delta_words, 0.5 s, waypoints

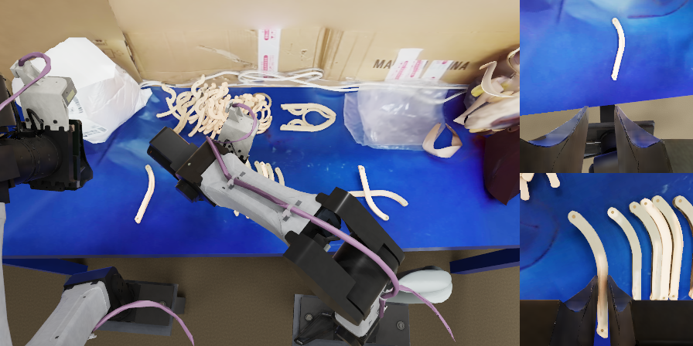R -60 757 255, 22 83 51, 90 3 -43, 8. L -287 590 208, 10 87 48, 99 -6 -10, 25. Camera 815, 1 94 33, 100 -1 0

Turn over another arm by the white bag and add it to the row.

R right 12 down 10 near 4 tipnear 1 ccw 1 tipright 3 close 8 L left 8 down 2 away 3 tipaway 1 ccw 1 tipleft 3 close 1
